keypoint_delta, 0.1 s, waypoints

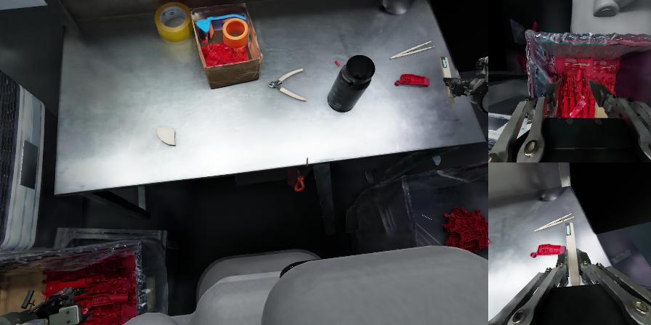R 571 783 485, 1 72 70, 100 1 -1, 18. L -422 937 -105, 26 95 16, 16 13 -98, 56. Camera 849, 0 95 30, 100 0 0

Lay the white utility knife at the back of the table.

R461501548513500500478500501 L500500500499501495498501504
